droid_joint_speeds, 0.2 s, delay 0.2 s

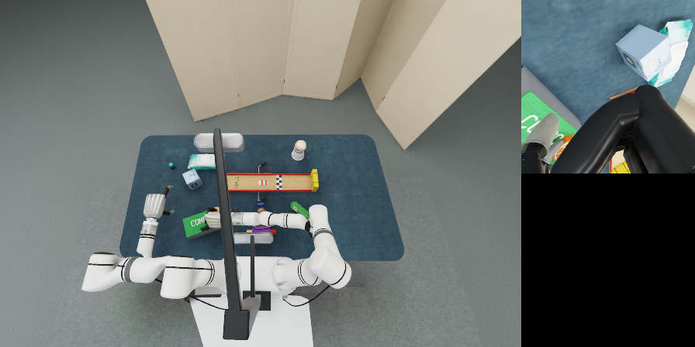R joints 59 -124 42 -74 -54 -3 -139, 290 207 93, 39 12 -91, -29 96 0, 72, tips -22 83 133, -32 147 145, -32 80 87, -42 81 67, -56 83 55. L joints -6 -66 -2 -90 88 85 7, 330 403 194, 45 -38 -81, 87 -2 49, 103, tips -1 69 141, 8 164 142, 18 80 84, 35 78 77, 50 82 63. Camera -43 -29 1260, 43 1 -90, -2 -100 -2

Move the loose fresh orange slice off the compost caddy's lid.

[-0.03, 0.15, 1.26, 0.98, 0.11, -2.75, -0.48, 0.33, 0.000, 0.000, 0.000, 0.000, 0.000, 0.000, 0.000, 0.000, 0.000, 0.000, 0.000, 0.000, 0.000, 0.000, 0.000, 0.00, 0.00, 0.00, 0.00, 0.00, 0.00, 0.00, 0.00, 0.000, 0.000, 0.000, 0.000, 0.000, 0.000, 0.000, 0.000, 0.000, 0.000, 0.000, 0.000, 0.000, 0.000, 0.000]
